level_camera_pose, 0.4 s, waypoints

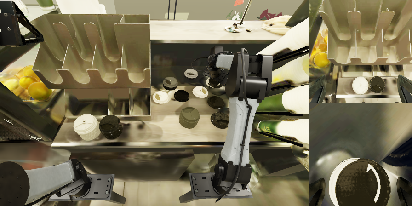R 398 493 640, 50 74 45, 67 -1 -74, 98. L -295 109 276, -2 61 79, 100 0 2, 98. Camera 548, 1 75 66, 100 -1 0
R599623410550574545567499426098 L426527319498561579600500502098

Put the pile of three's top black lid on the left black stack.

R600629408550575543564501424098
